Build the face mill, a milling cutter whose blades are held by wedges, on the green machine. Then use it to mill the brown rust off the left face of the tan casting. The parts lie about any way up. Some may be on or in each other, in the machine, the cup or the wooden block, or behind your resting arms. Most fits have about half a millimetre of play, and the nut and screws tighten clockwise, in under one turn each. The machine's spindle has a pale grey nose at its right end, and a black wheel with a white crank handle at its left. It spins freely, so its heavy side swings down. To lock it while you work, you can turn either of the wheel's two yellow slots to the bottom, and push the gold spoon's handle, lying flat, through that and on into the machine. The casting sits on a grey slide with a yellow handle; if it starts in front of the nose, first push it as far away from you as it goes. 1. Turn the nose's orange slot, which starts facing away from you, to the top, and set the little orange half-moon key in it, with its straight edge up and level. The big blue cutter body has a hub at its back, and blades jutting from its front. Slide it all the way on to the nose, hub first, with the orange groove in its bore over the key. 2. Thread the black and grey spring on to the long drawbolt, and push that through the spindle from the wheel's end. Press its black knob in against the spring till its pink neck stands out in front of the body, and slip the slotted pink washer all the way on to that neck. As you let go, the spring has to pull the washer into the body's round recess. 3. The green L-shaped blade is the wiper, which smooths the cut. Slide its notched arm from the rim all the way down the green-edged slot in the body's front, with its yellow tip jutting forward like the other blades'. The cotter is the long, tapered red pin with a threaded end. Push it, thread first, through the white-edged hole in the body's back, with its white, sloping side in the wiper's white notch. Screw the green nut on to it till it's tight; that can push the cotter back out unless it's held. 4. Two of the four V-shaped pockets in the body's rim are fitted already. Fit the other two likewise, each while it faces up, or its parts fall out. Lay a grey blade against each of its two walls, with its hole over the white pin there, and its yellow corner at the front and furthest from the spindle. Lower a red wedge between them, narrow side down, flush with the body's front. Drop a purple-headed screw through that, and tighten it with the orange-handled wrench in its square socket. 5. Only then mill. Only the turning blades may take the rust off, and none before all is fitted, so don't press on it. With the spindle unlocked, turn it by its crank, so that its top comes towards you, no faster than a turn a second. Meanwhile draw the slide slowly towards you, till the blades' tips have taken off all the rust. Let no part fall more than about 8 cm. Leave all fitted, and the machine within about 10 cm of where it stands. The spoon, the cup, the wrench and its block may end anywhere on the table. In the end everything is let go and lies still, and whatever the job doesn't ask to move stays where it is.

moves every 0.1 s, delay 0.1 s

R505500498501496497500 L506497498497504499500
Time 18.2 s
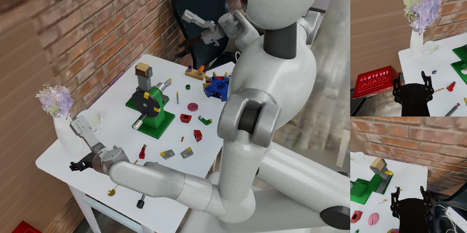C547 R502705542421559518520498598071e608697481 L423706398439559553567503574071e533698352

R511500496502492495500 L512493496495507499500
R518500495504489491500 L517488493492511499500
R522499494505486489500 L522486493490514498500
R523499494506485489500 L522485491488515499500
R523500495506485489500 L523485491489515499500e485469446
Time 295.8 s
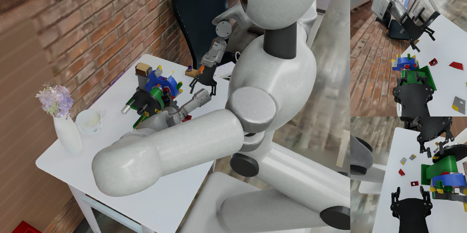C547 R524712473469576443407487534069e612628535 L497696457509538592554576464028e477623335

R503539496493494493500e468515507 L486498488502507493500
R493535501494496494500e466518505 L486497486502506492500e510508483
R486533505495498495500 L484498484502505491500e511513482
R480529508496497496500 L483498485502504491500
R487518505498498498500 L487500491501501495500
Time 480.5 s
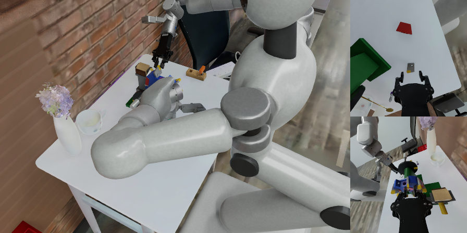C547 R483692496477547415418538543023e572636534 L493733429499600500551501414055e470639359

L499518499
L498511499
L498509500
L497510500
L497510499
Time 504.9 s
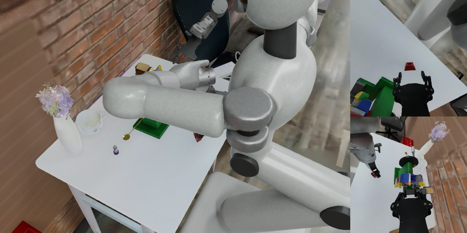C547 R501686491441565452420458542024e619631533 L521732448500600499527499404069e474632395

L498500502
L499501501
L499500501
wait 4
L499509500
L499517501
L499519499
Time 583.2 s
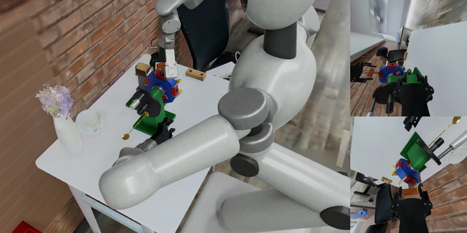C547 R487684485487595527405496469057e555580504 L496721446547524585516592465031e475645342

R499499500500481499500
R499499501501482500500
R500499501501482500500e509506515
R500500500500481500500e509509517
R501502498499482499500
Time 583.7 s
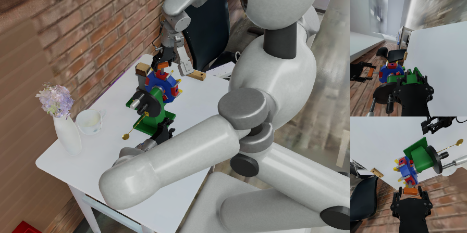C547 R487683485480595524420498441057e559580507 L496721446547524585516592465031e475645342

R501500499500482499500
R500500500501482500500
R499499500501482500500e509511517
R500500500500482500500e509514519
R501502499499482499500
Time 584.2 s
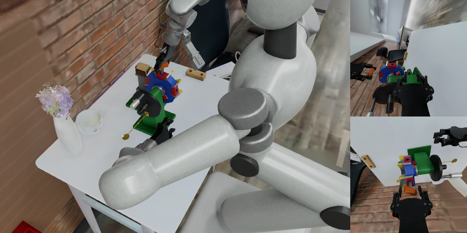C547 R487683485473595517448501415057e563584514 L496721446547524585516592465031e475645342

R501501499500482499500
R500500499500482499500
R500500500500482499500e508514515
R500500500500482500500e508517517
R500501499499482500500
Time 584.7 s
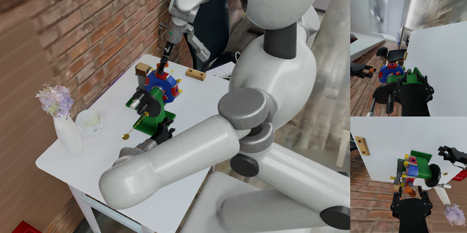C547 R487683485470595510478503402057e567588519 L496721446547524585516592465031e475645342

R500501499500482499500
R500500499500482499500
R499500499500482500500
R499500500500482500500
R500500500500482499500
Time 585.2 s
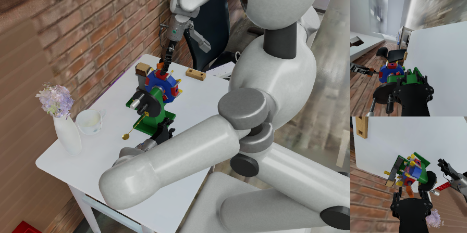C547 R487683485470595500518506402057e570594525 L496721446547524585516592465031e475645342

R499500500500483499500
R499500500500483499500
R500501499499490499500
hold
R500500500499501500460
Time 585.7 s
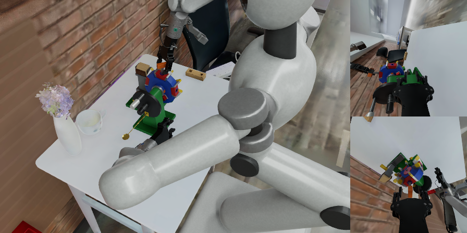C547 R487683484472596494540506408057e571600528 L496721446547524585516592465031e475645342

R499499501499501500460
R499499501500500500460
R499500500500500500473
R500500499500500500487
R500500500500500500487
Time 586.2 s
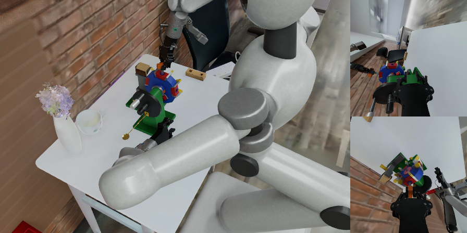C547 R487683485472596494539506408014e571599528 L496721446547524585516592465031e475645342

R499500500500500500487
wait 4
R500500500499508501490
R500500500499515501490
R501500501500516500490
R501500501500517500490
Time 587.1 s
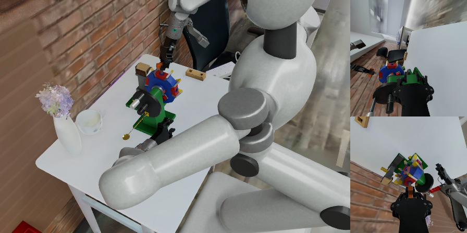C547 R486683485470595496525504403014e570597527 L496721446547524585516592465031e475645342

R501500501500517501490
R501500501500516501490
R501500500500517500490
R501500500500517500490
R501500501500516500490
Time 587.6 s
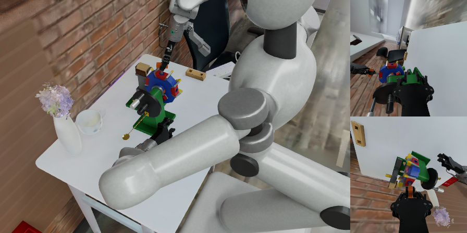C547 R486684485470595504492502400014e568591523 L496721446547524585516592465031e475645342

R501500501500516501490
R501500501500517501490
R501501501500517500490
R501501501500517500490e492501497
R500500501500517500490e492501497
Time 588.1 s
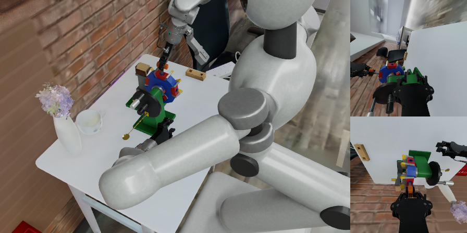C547 R487684485472595512461500408014e565589519 L496721446547524585516592465031e475645342

R500501501499517500490
R500501501499517500490
R501501501499517500490
R501501501500517501490
R500500501500517500490e492490487
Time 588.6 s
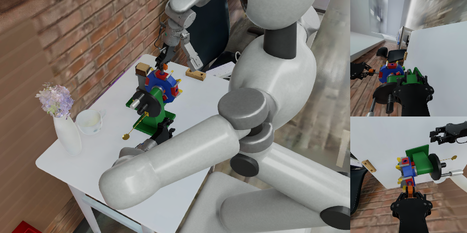C547 R487684485476595519431497427014e561588517 L496721446547524585516592465031e475645342

R501500501500517500490e491489485
R500500501500515500490
R500501501500513500490
R500500501500512500490
R501500501500512500490e495494490
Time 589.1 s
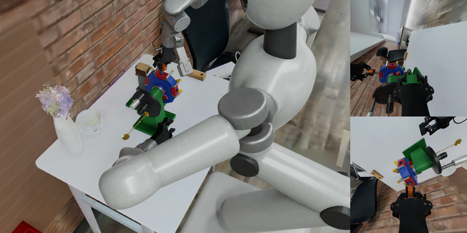C547 R487684485482595524414497449014e557586512 L496721446547524585516592465031e475645342

R501500501500513500490e495493489
R500500501500512500490
R500500501500512500490
R501500501500512501490
R501500501499512501490
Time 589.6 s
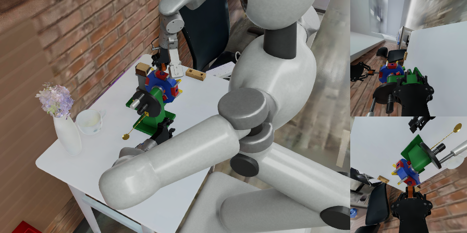C547 R487684485487596526406496467014e555585509 L496721446547524585516592465031e475645342

R500500501499513500490e496496492
R500500501499513500490e495495490
R500500501500512500490
R500500500500500500490
R500500500500500500490
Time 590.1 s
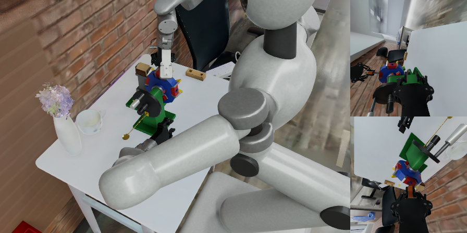C547 R487684485491596527401495485014e553584506 L496721446547524585516592465031e475645342

hold
hold
hold
hold
R500500500500494500490
R500500500501488500490
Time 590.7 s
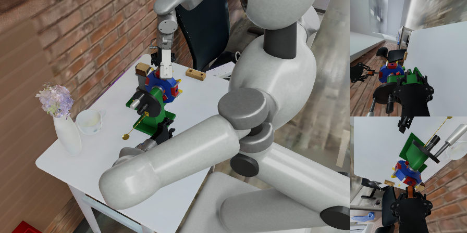C547 R487684485491596526401495484014e553584506 L496721446547524585516592465031e475645342

R501497500501490500490
R501493500500494500490
R501490500500497500490
R501488500
R501492499
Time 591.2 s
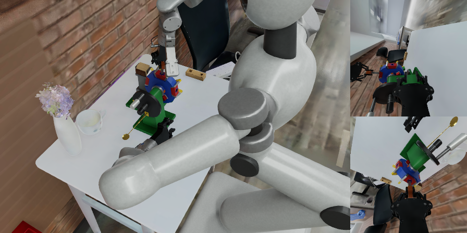C547 R487681485488596526403495474014e555582507 L496721446547524585516592465031e475645342

R501497500e502495496
Re501496496
hold
hold
hold
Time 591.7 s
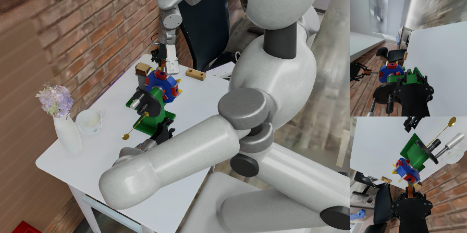C547 R487680485488596526403495475014e557580506 L496721446547524585516592465031e475645342

hold
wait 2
R511493502500502499490
R522486504500504499490
R528488511499507500490
R530495517499509500490
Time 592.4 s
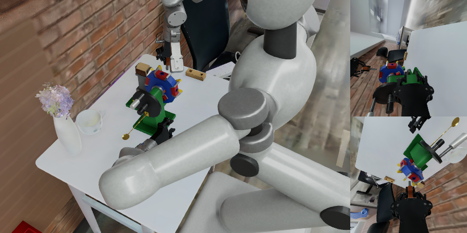C547 R495677486490596526402496479014e562579508 L496721446547524585516592465031e475645342

R527499518499508500490
R520508520499508500490
R516516523499509500490
R516521524499509499490
R516523524499509499490
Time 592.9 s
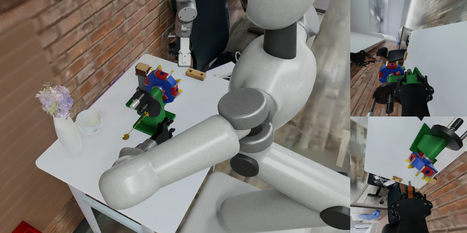C547 R504681496494596527400496492014e570580514 L496721446547524585516592465031e475645342

R515524525499509499490
R515524524499509499490e510524524
R515524524499509499490e511528526
R517526521497509499490
R516525522498509499490
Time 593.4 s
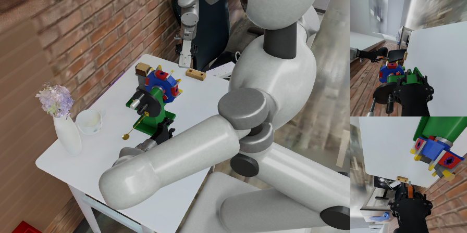C547 R512693510499596526400496508014e575590524 L496721446547524585516592465031e475645342

R516524524498509499490
R515524525499509499490e515529519
R514523525499509499490e517533520
R516526522497510499490
R516525524498510499490
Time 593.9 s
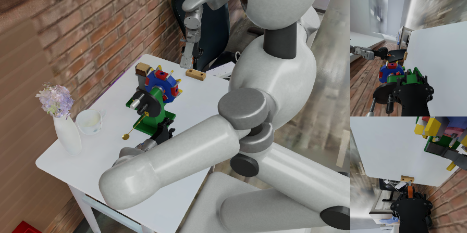C547 R519705522503597524403498522014e582602531 L496721446547524585516592465031e475645342

R515524525499510499490
R515524525499509499490e517529511
R516524525499509499490e519532511
R518527522497511499490
R511516514499506499490
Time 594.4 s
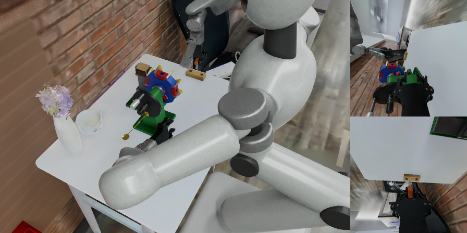C547 R526717534508597522407499537014e588612536 L496721446547524585516592465031e475645342

R508513512500505499490
R508514514499505500490e509517503
R510515514499505499490e511519504
R510514510499505499490
R508512508499504499490
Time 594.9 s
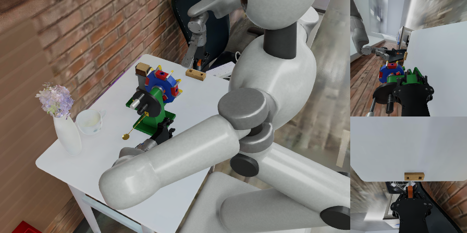C547 R529723540510597521410500543014e591618537 L496721446547524585516592465031e475645342

R506509508499504500490
R504506506
R502505504
R501506503
R501507502
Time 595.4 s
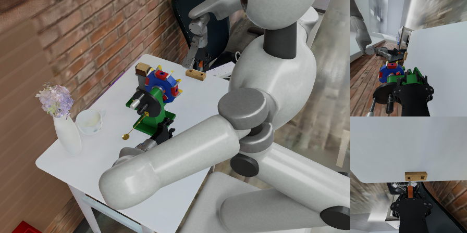C547 R531726542510597520411500546014e592620537 L496721446547524585516592465031e475645342

R501507501e500509501
R500506501e501509501
R503505500
R503502501
hold
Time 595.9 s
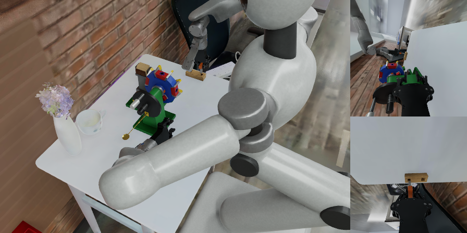C547 R531728542510597520411500546014e592623537 L496721446547524585516592465031e475645342

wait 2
R501501500500502500490
R502502500
R501504500
R501505500
R500505500
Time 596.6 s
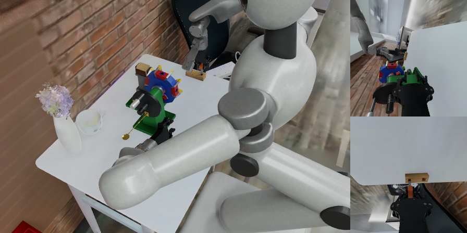C547 R531729542511597520412500547014e592623537 L496721446547524585516592465031e475645342

R499504500
R499504500
R500503500
R500504500
R499505500
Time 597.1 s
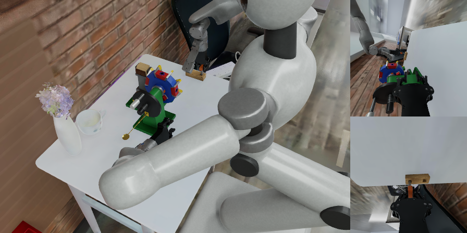C547 R532731542511597520412500547014e592624538 L496721446547524585516592465031e475645342

R499506500
R499506499
R500506499
R500506499
R499505500
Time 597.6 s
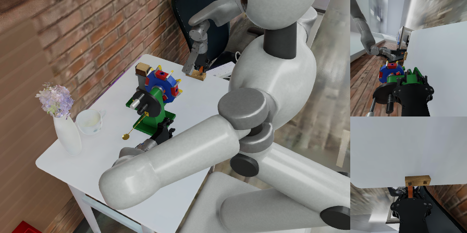C547 R532734543511597520412500547014e591625538 L496721446547524585516592465031e475645342

R499504500
R499502500
hold
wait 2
R499500499501500500514
R500500499501500500512
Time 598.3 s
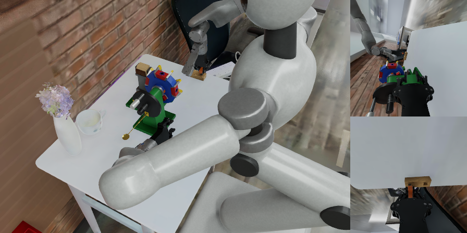C547 R531735543511597520412500547014e590625538 L496721446547524585516592465031e475645342

R500501499500500500510
hold
hold
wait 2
R499493499
R499486497
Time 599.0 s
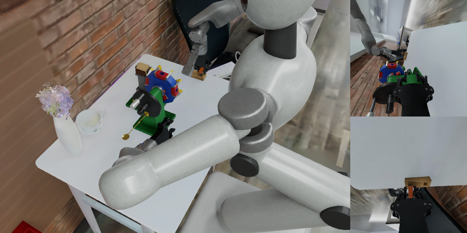C547 R531735542511597520412500547024e590625538 L496721446547524585516592465031e475645342

R497476495
R497471495
R497481497
R499493500
hold
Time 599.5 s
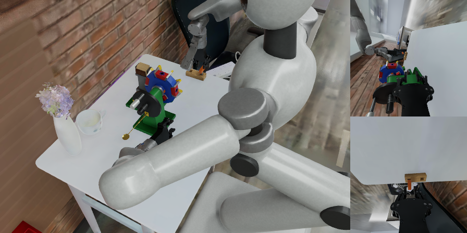C547 R530726541510597520412499547024e592622537 L496721446547524585516592465031e475645342

hold
hold
hold
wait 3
R496494492497499503500 L495497497497498498496
R491489485494498506500 L489494495493496495500
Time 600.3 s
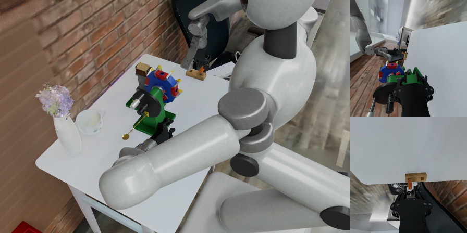C547 R530725539510598519412500547024e594622537 L495721445546525585518591464030e475643341

R486482480491497510500 L484490493490494492493
R484479477490497512500 L481488492488494491494
R489484484493499509500 L487491493492496494500
R489484484493498509500 L488491494493496494500e504492489
R485481478491497511500 L485490492489494491500e505490488
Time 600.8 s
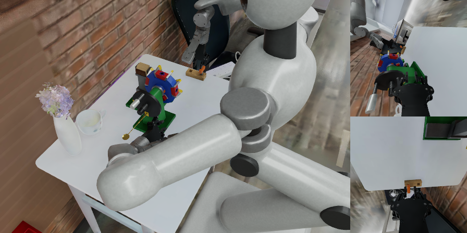C547 R524718530494600505410493544024e602622537 L487718442542533584532581452023e476637338

R488485484493498509500 L486489495493496494500
R489485484493498509500 L487489495493496494500
R486481478491498511500 L483491492489494491500
R489484484493499508500 L487492495492496494500
R489484484493498508500 L488492495492496494500e504496493
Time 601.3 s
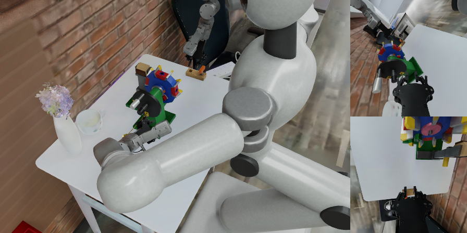C547 R518709519477597489411483542024e610623535 L479712439539542582549565443023e477631334

R486480478491497511500 L484492493489494492500e504496492
R489485484493498509500 L487491497493496494500
R489485484493498509500 L488493499493496494500
R486481478491497511500 L484497498489494492500
R490486484493498508500 L486498499492496495500e500500500
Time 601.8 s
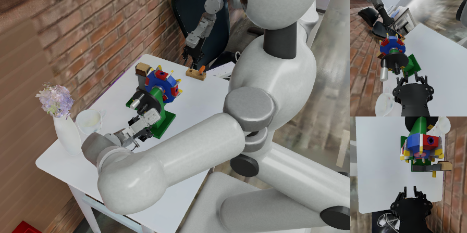C547 R512701510463589475412474540024e615625534 L473710437539550578562548438023e478628333

R490486484493498508500 L487498501492496495500e499502501
R487480477491498510500 L484499501489493491500
R491485483493498508500 L487498502492495494500
R490486484493498508500 L488500504492495495500
R487483480491498510500 L488502505490494493500
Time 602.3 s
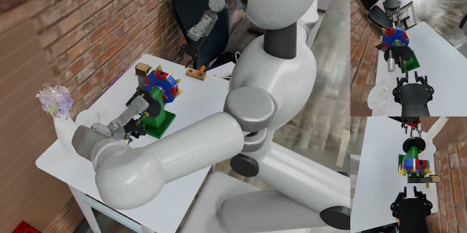C547 R506692500451578462415467541024e618625533 L467709437539557572573529438023e476627336

R490486484493498508500 L490502505492496495500
R493489486494498506500 L491506509491496494500
R492488487494498506500 L491508512489494492500
R494491490496499505500 L494507510492496494500
R497497496 L497506509496498497500
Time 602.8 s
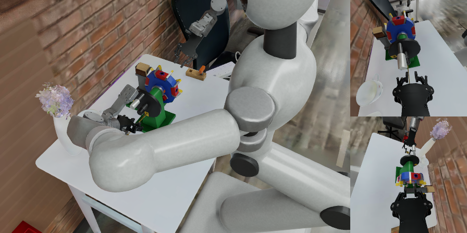C547 R501685492442565451419460542024e618626533 L463712442540565565581508442023e473626344

R499499498 L499507508497498498500
L500507508498499498500
L499506507498499499500
L500505506
L499503506499499499500
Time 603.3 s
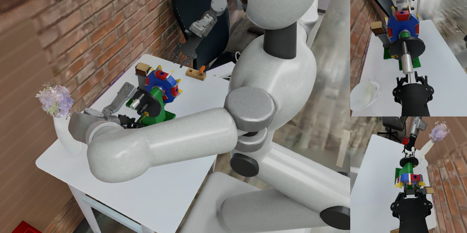C547 R501685492442565451419460542024e618626533 L463715445541566563582503443023e471627349

L499504505499498498500
L499504505
L499503504499499500500
L498501503
L499500502
